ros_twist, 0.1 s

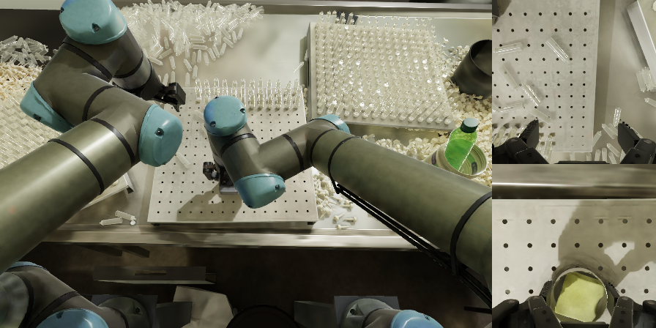R 364 36 68, 0 0 -100, 0 100 0, 62. L 502 218 213, 25 0 -97, 0 100 0, 87. Camera 86 6 767, 43 -1 -90, 1 -100 1

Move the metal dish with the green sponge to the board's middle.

right_twist: {linear: {x: 0.000, y: 0.000, z: 0.000}, angular: {x: 0.00, y: 0.00, z: 0.00}}
right_gripper: {position: 0.027}
left_twist: {linear: {x: 0.000, y: 0.000, z: 0.000}, angular: {x: 0.00, y: 0.00, z: 0.00}}
left_gripper: {position: 0.087}
